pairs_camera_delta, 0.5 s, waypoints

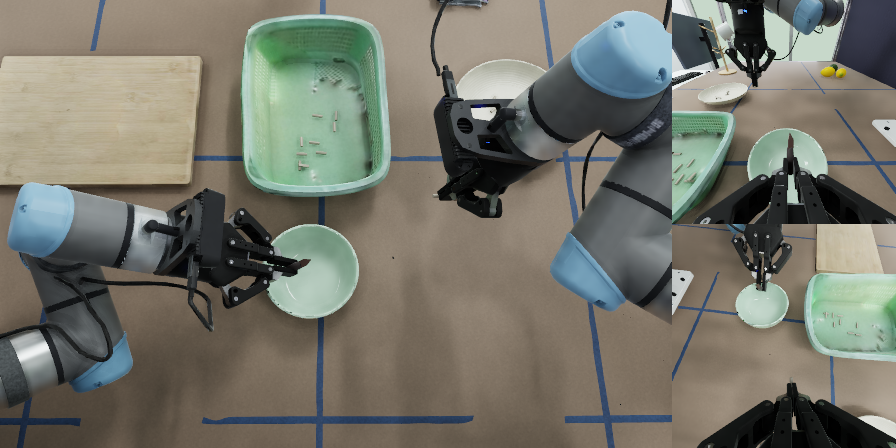R 151 -42 739, -34 34 88, -13 -94 32, 4. L -67 58 743, 81 21 54, -1 94 -35, 11. Camera 796, 1 -35 -94

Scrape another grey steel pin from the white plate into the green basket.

R: position x=-141 y=+87 z=-19 rotation rx=-2.6 ry=-12.4 rz=+12.1 grip=-3 | L: position x=-1 y=+0 z=+0 rotation rx=+0.3 ry=+0.4 rz=+0.0 grip=-10
